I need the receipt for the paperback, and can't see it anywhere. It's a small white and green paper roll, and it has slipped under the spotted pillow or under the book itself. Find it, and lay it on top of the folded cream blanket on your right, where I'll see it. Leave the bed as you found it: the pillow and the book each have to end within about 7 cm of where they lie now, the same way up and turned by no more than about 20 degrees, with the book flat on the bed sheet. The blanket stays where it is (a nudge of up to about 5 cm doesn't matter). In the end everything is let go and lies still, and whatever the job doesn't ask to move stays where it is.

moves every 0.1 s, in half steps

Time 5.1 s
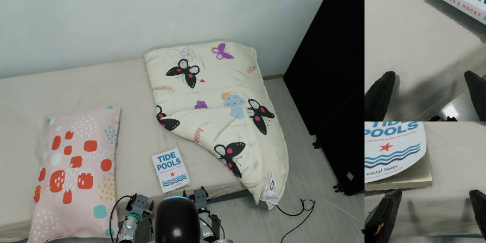C560 R512805330475536590597512522077e529759254 L455809321521554581593515465078e448754251

L504498498504504508495
L508494496509510519495
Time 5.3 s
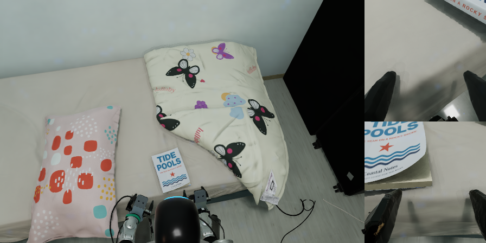C560 R512805330475536590597512522077e529759254 L455809321521554581592517465075e448754251

L518488495518520535485
L526482495523528547487
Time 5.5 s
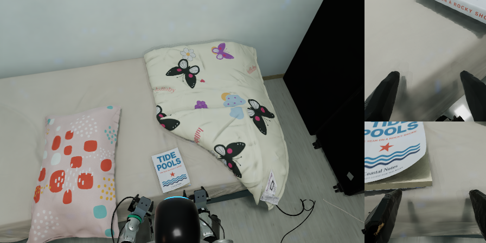C560 R512805330475536590597512522077e529759254 L457809320520552583587529461065e448754250

L530480494527534556482
L532478494529534558487
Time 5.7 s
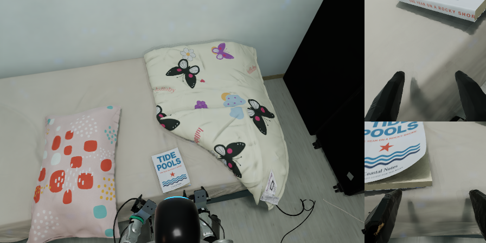C560 R512805330475536590597512522077e529759254 L459807320519549585577546456054e447753249

L532480496529534558482
L532484496529534558487
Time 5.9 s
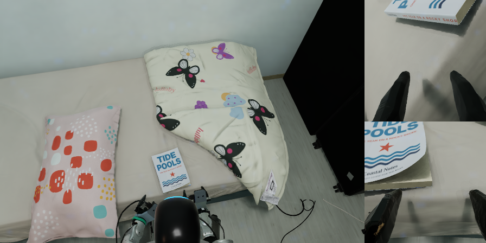C560 R512805330475536590597512522077e529759254 L462806319520545587563562454042e447753248

L532488500527534558490
L532490500527534560500
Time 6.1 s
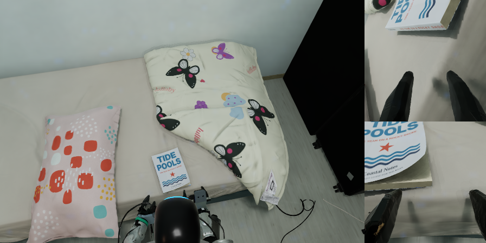C560 R512805330475536590597512522077e529759254 L464805319522542588547575453036e447753248

L534492504529534560500
L534494508529534560500
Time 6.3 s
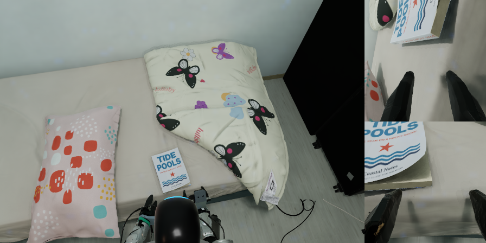C560 R512805330475536590597512522077e529759254 L467804320524538590528586457035e447753249

L534498510529532558500
L534502508527532558500
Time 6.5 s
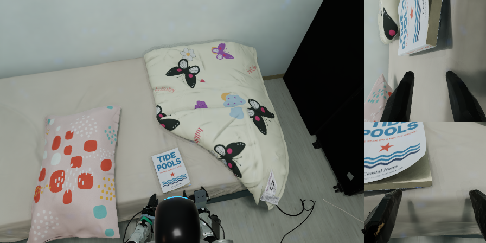C560 R512805330475536590597512522077e529759254 L470804321526534590509592462035e447754251

L532504506523530553500
L526504503521526547500
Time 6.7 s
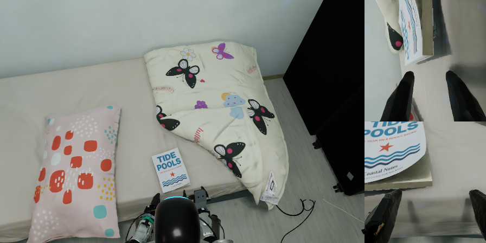C560 R512805330475536590597512522077e529759254 L472804322529532590491595469035e448754253

L518502503516518535500
L514502503511512525500
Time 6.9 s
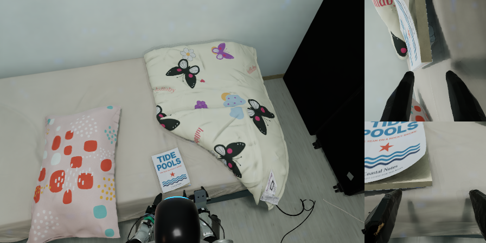C560 R512805330475536590597512522077e529759254 L474804322531531590481595474035e449754254

L508500500505506512500
L504500500504504506500
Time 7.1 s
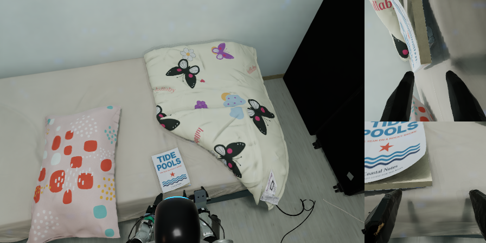C560 R512805330475536590597512522077e529759254 L474804322531531590477594475035e449754254

hold
hold
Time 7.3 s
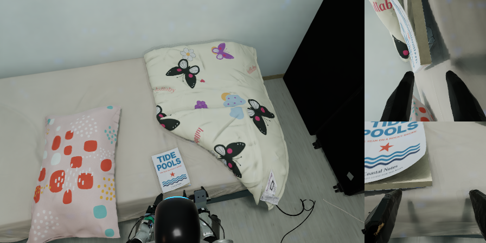C560 R512805330475536590597512522077e529759254 L474804322532531590477594476035e449754254

hold
hold
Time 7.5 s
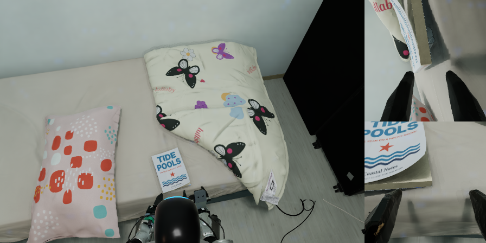C560 R512805330475536590597512522077e529759254 L474804322532531590476594476035e449754254

L504500508
L505500514
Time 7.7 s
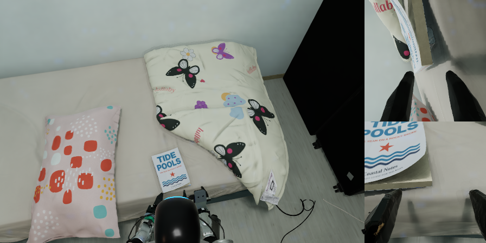C560 R512805330475536590597512522077e529759254 L475804323532531590476594477035e449754255

L509502523
L511504527
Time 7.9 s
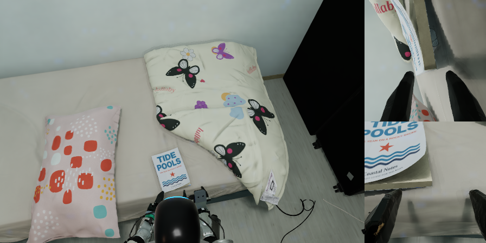C560 R512805330475536590597512522077e529759254 L476804325533530590475594477035e450754257

L510506531
L506508532
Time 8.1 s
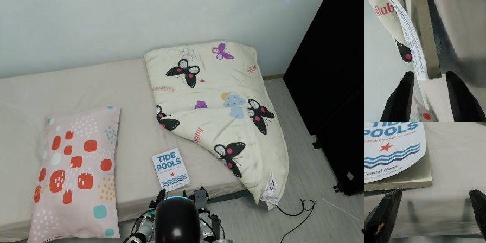C560 R512805330475536590597512522077e529759254 L478804328533530589475594478035e452754261

L506508532
L504508532
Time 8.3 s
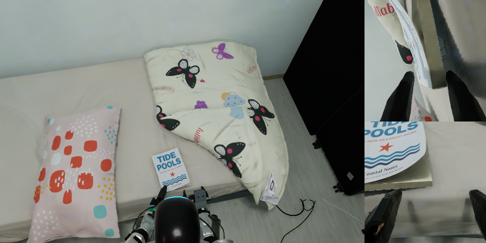C560 R512805330475536590597512522077e529759254 L479804331533530590474594478035e454754264

L499504518500498498490
L496498506502496496490
